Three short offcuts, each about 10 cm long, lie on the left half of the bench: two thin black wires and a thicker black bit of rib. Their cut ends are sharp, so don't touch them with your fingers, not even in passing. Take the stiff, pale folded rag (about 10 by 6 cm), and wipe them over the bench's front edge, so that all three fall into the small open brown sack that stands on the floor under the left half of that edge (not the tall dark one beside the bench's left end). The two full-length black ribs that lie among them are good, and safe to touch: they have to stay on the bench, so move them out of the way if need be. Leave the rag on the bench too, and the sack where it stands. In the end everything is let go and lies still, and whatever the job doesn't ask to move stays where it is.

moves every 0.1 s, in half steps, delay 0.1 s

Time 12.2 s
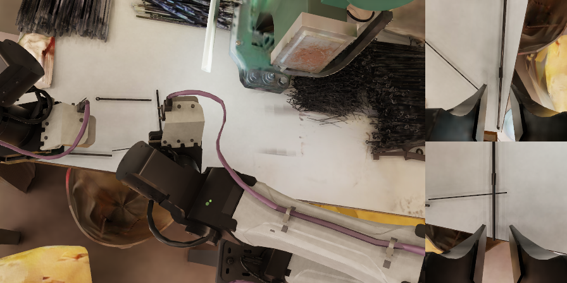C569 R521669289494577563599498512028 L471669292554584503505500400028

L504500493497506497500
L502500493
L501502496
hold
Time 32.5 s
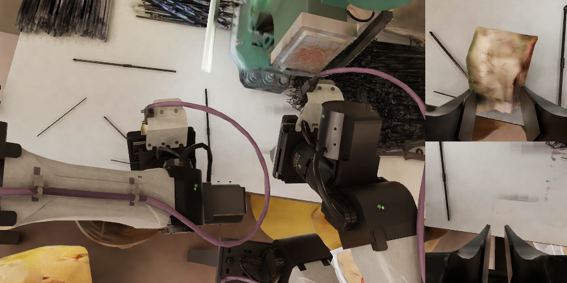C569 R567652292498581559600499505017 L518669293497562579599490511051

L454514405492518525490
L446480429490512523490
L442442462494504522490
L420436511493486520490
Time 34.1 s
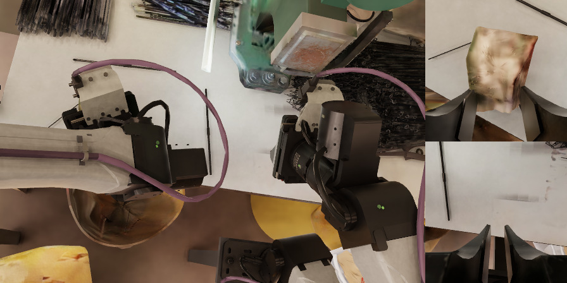C569 R567652292498581559600499505017 L492662303472565570590493543051

L381492534487466514490
L395490524489474513490
L399490518489474511490
L404490513489476511490
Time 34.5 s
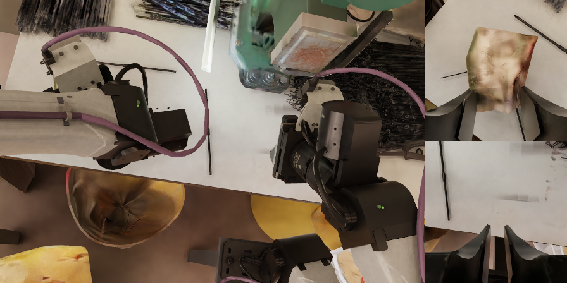C569 R567652292498581559600499505017 L481662311461566564582494557051

L404492513489474511490
L407492514488476509490
L422492502488482509490
L434500493488486509490
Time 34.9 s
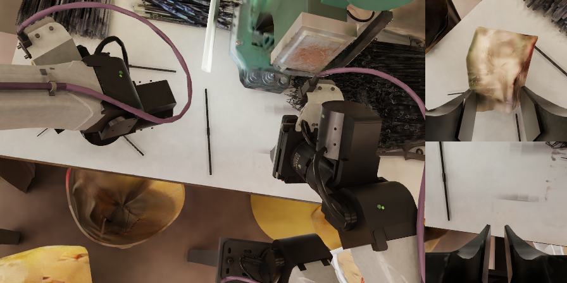C569 R567652292498581559600499505017 L473662317453566559575494566051

L445506488488490509490
L446510485488492509490
L448514485487492507490
L451514486487492507490
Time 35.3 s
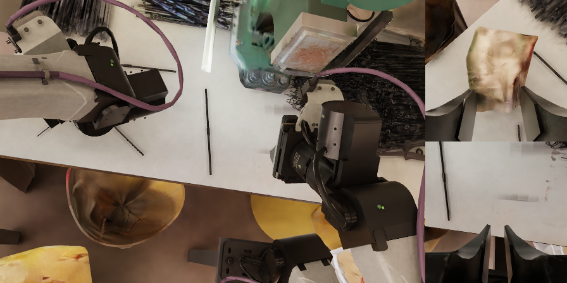C569 R567652292498581559600499505017 L471664318452566557573495568051

L453514486487492507490
L453514486487492507490
L454514483488494509490
L458510480486494510490
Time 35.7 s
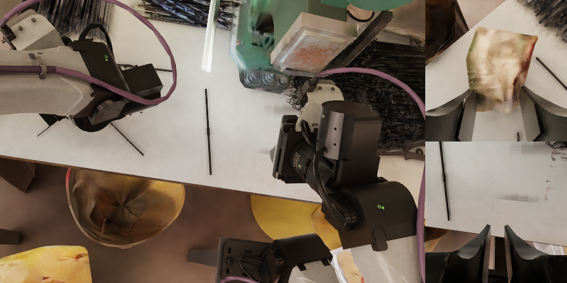C569 R567652292498581559600499505017 L469665319451567556571493570051

L461508477486496510490
L461506477486496510490
L461506477487496512490
L461506477487496512490
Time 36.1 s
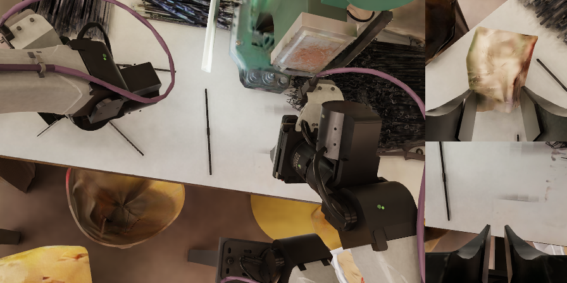C569 R567652292498581559600499505017 L469666319451567556571494570051

L463504479489498511490
L470500481490498509490
L480496487494500508490
L490492492
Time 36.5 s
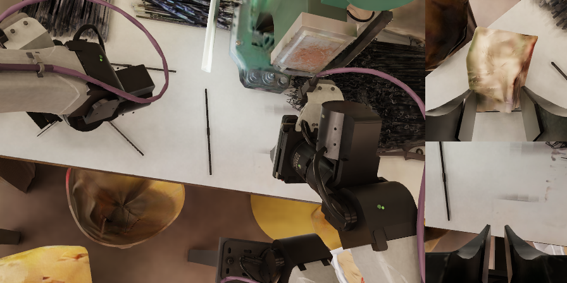C569 R567652292498581559600499505017 L465667317447567551570500572051

L495490497
L498492499
L500494500
hold
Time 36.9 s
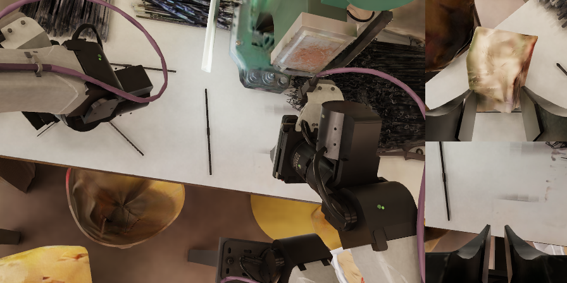C569 R567652292498581559600499505017 L464666317447567551570501572051

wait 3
L502512501
L502522499500502500490
L504532499501504498490
L509538502501504498490
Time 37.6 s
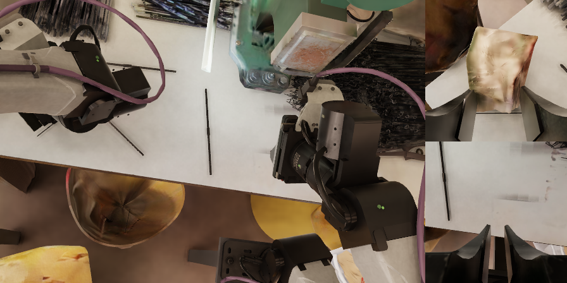C569 R567652292498581559600499505017 L463668315445567551570503572051

L524534498503506495490
L535528493503508495490
L546524478503510495490
L551524468501510498490
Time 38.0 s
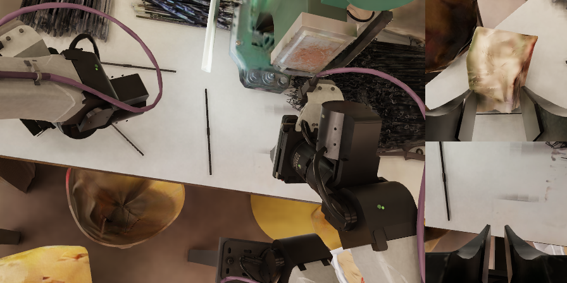C569 R567652292498581559600499505017 L466669313449567554573501568051

L560524459501512498490
L566522453500512500490
L571522448498516499490
L573522446498518499490
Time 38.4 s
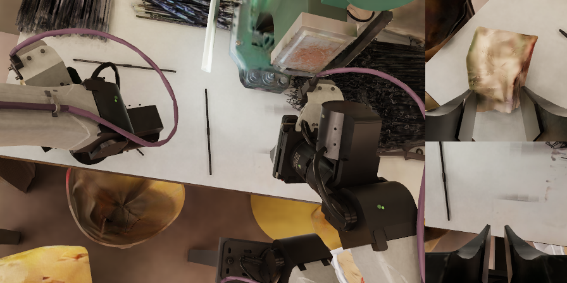C569 R567652292498581559600499505017 L473669307454566559579501561051

L568522443497520497490
L567520441498522499490
L566520437498522499490
L565520433498524499490
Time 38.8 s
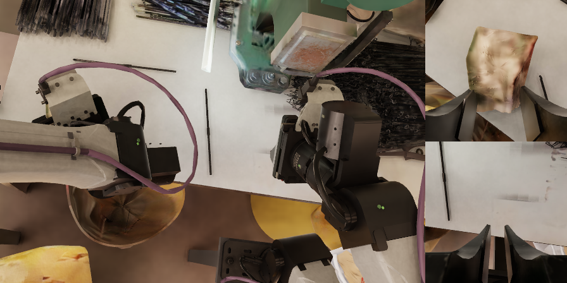C569 R567652292498581559600499505017 L482669298464566565587500549051

L562520428496524501490
L559518424496524501490
L555504427498520501490
L547488434499518502490
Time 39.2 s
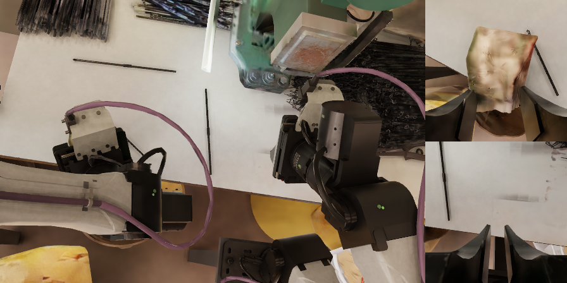C569 R567652292498581559600499505017 L491670286475567570594499534051

L534456470501516502490
L522436505501516504490
L516448545502528506490
L524456576505542503490
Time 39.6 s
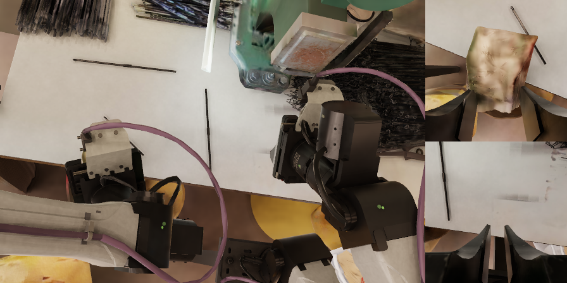C569 R567652292498581559600499505017 L494664283480568570597502526051

L528470567506538498490
L536488573508544498490
L552498577507552496490
L548498564509542494490
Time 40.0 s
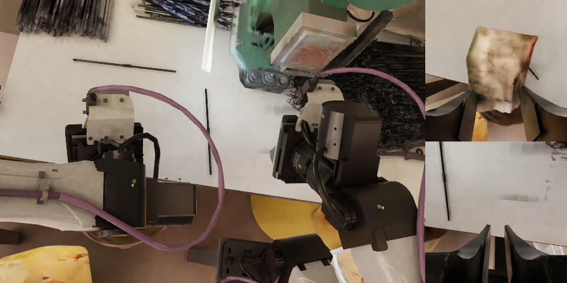C569 R567652292498581559600499505017 L493662295493569572600505505051

L559488575510546489490
L570484577509552487490
L560488563509544487490
L563484566509542485490
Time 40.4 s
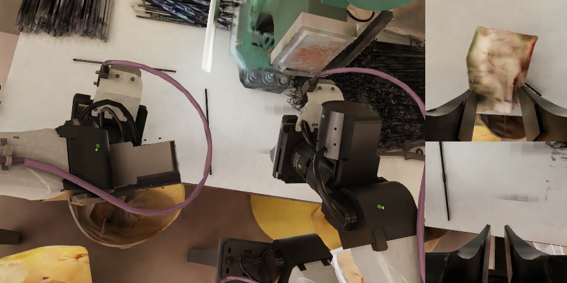C569 R567652292498581559600499505017 L493662304503568573599508489051

L569482558508542483490
L569484556506542482490
L561480552506534482490
L560486538505528480490
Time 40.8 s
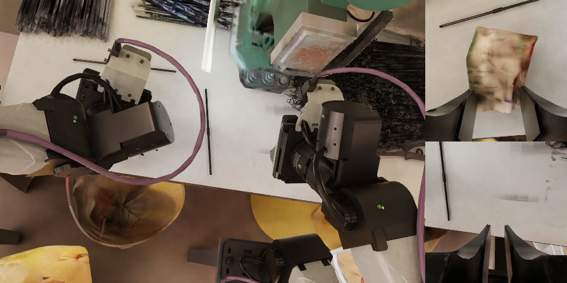C569 R567652292498581559600499505017 L495663312514569571596508474051

L559490526507522480490
L551496522507516480490
L549496522507512480490
L545498523506508482490
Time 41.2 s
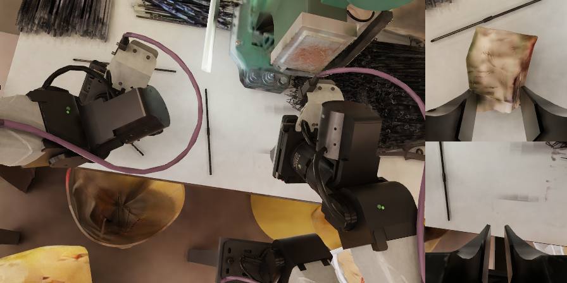C569 R567652292498581559600499505017 L497665313520569570594507466051

L545502523506508482490
L544508524506508484490
L541510520504506484490
L538508519505504486490
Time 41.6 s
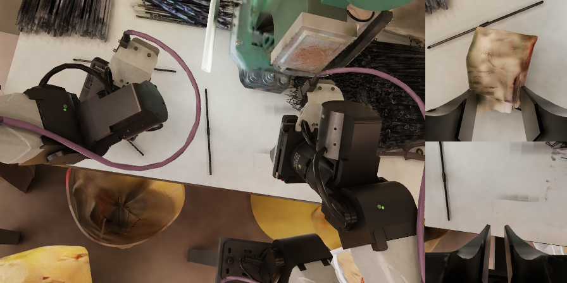C569 R567652292498581559600499505017 L498665315523568570593505464051

L537506515505504486490
L537504513503504487490
L535506514503504489490
L535504514503504489490
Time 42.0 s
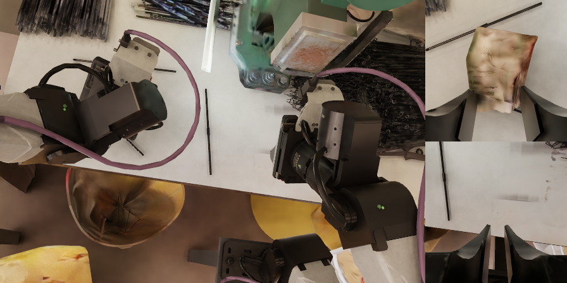C569 R567652292498581559600499505017 L499666315524568570593505464051

L532500512503502489490
L530492511505502486490
L525486510505500486490
L519488509504500491490
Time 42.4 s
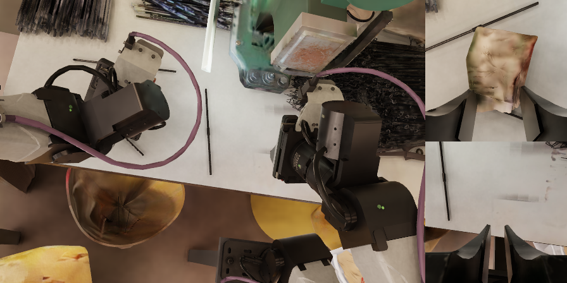C569 R567652292498581559600499505017 L502667316526566570593502463051

L510492506
L505496503
L504496501
L502498501
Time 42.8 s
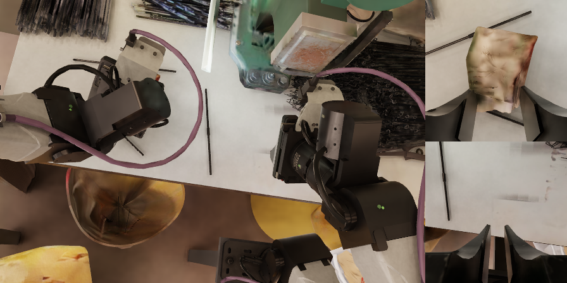C569 R567652292498581559600499505017 L503666317528565571593501463051

L502496501
L502496501
L502496501
L502496501
L502496501
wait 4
L498512499
L497522497
L497532497
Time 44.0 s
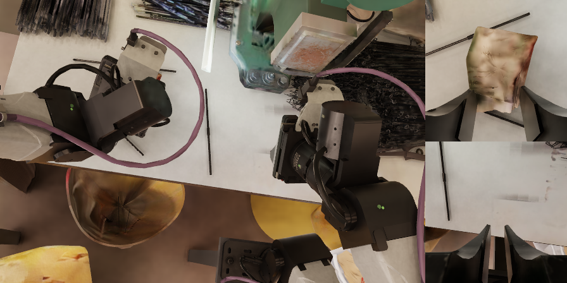C569 R567652292498581559600499505017 L503666317528565571593501463051

L497538497
L490536486
L483534475
L476526463
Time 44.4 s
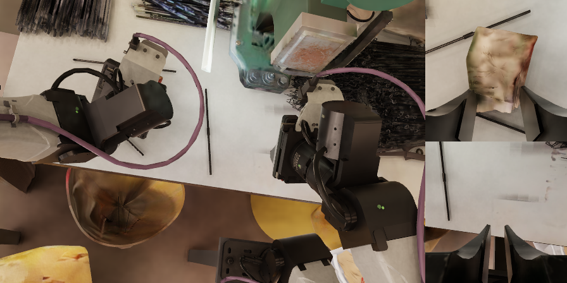C569 R567652292498581559600499505017 L504669317528564571593500463051

L469524452500496500490
L462524436496494501490
L454524421493494504490
L447526417491492506490
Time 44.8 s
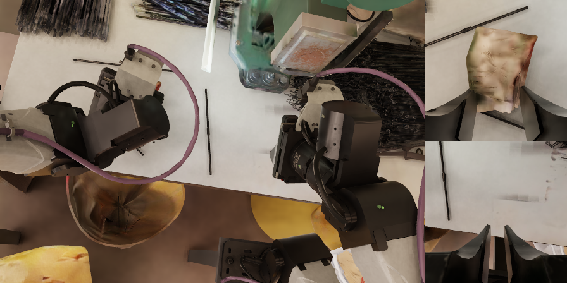C569 R567652292498581559600499505017 L504669311530561573593498464051

L439526419492490508490
L436524422492486510490
L432524423495484512490
L432524423495484512490
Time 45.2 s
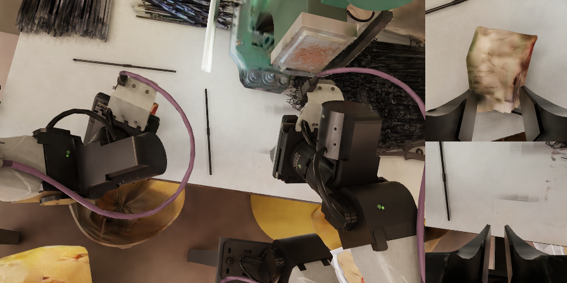C569 R567652292498581559600499505017 L503669301529562573594496466051

L432522423495484512490
L436522422495484514490
L440520421495486514490
L445504424496488516490
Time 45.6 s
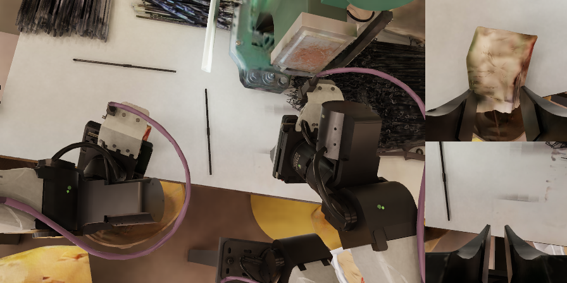C569 R567652292498581559600499505017 L500670287526563573595496469051

L450488435498488515490
L456452474497488511490
L456428505496488509490
L441448544483490515490
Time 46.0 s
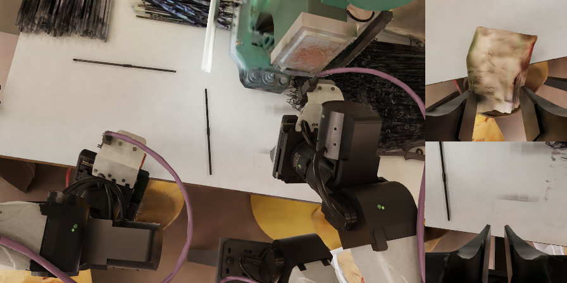C569 R567652292498581559600499505017 L499666281523566571596498471051

L434468565471494514490
L431496574461498518490
L434516563456508522490
L439526551454514521490
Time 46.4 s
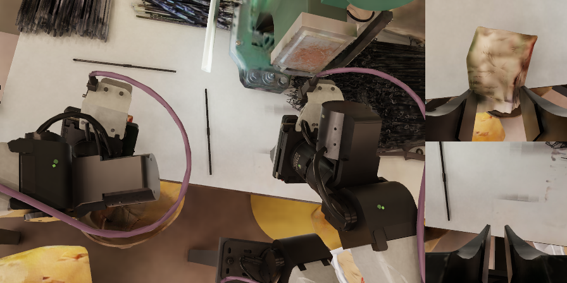C569 R567652292498581559600499505017 L491662296514577562598497481051

L446526545451516517490
L454520539452518515490
L466518530456518512490
L471522516460518513490
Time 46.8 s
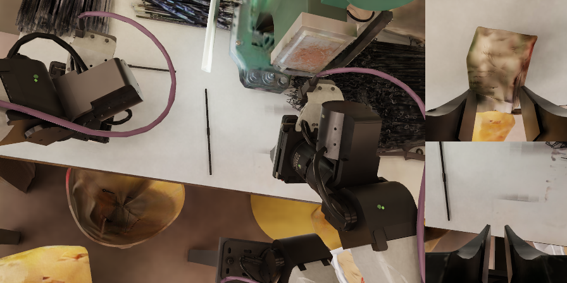C569 R567652292498581559600499505017 L485664308511589545598498481051

L476518496470516510490
L477516492474514511490
L477512492478512510490
L477512498478508510490
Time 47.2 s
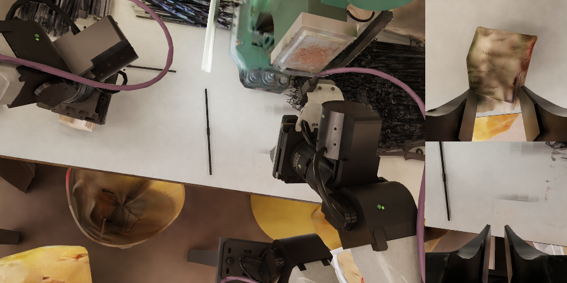C569 R567652292498581559600499505017 L483666311511593534597498477051

L475512498480506509490
L476510494480506509490
L477510492481504507490
L479508491481504507490
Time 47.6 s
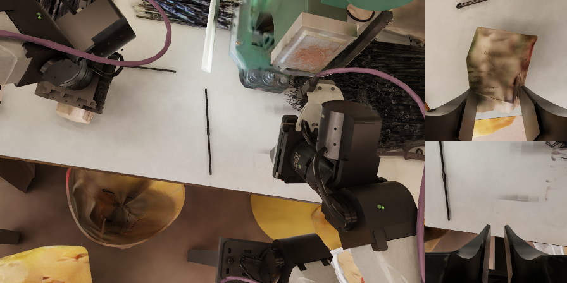C569 R567652292498581559600499505017 L481667315509595529597498476051

L477510492482504509490
L482508486484504508490
L483506482486504508490
L484506477487504507490
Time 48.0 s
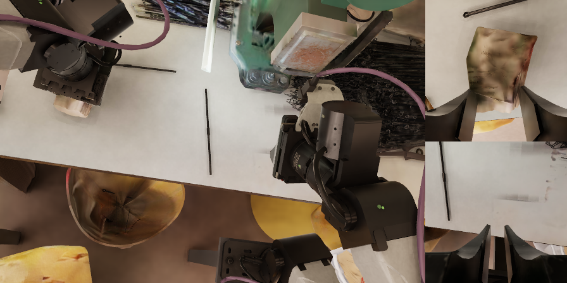C569 R567652292498581559600499505017 L480668316508596526597498476051

L486504479489502505490
L484506479489502505490
L484506479489502507490
L487504481491502506490
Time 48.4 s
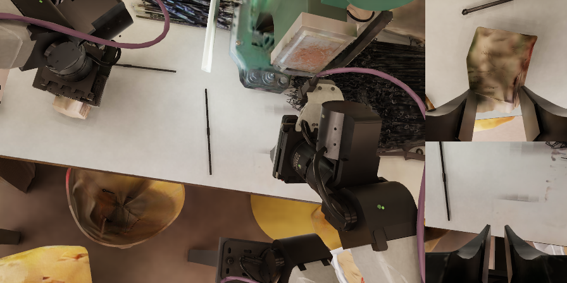C569 R567652292498581559600499505017 L480668316508597524597498475051

L490504486495500503490
L496502493
L499502496
hold
